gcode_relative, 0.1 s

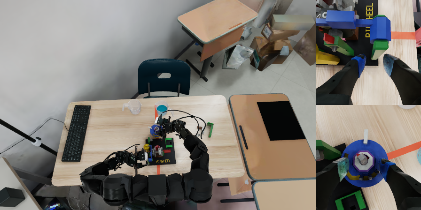R 392 -2 100, 24 66 -71, 94 -35 0, 47. L 195 65 62, 2 -71 -71, -100 -3 0, 28. Camera -87 -10 1242, 50 0 -87, -3 -100 -2

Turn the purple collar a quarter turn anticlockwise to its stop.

T1 G91 G1 X0.0 Y0.0 Z0.0 A0.0 B0.0 C0.0 S47.9
T2 G91 G1 X0.0 Y-1.0 Z-1.3 A0.0 B0.0 C0.0 S28.0
